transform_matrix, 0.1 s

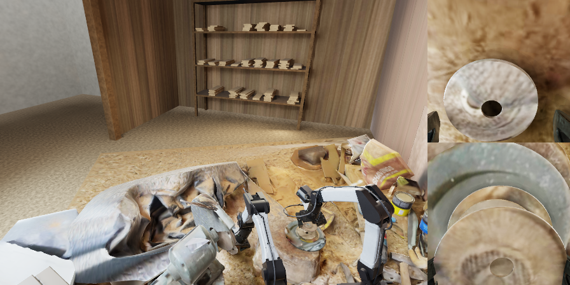R 325 -69 86, 25 -6 -97, 0 -100 6, 91. L 409 300 -172, 8 34 -94, 28 -91 -30, 89. Camera -621 455 998, 91 -3 -41, -3 -100 0
right matrix: 0.968 -0.005 0.250 0.325 0.011 -0.998 -0.062 -0.069 0.250 0.062 -0.966 0.086; gripper: 0.091
left matrix: 0.955 0.285 0.080 0.409 0.243 -0.909 0.338 0.300 0.169 -0.304 -0.938 -0.172; gripper: 0.089

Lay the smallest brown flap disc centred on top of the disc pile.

right gripper: 0.077
left matrix: 0.950 0.296 0.096 0.417 0.248 -0.907 0.341 0.304 0.188 -0.300 -0.935 -0.173; gripper: 0.088
